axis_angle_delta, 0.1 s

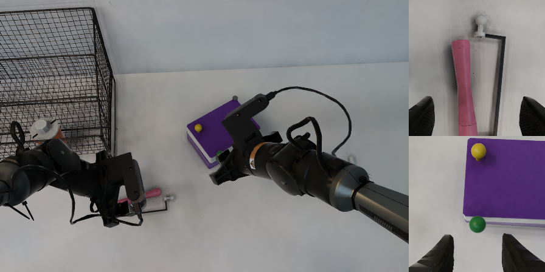R 343 -74 122, 49 32 -81, 54 -84 0, 34. L 294 126 56, 7 -40 -91, -98 -17 0, 59. Camera 10 -6 783, 49 -3 -87, -6 -100 0

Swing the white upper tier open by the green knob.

right position: 1.0 0.6 -2.1; rotation: -0.63 0.53 -0.57 0.1; gripper: 3.3
left position: 0.0 0.0 0.0
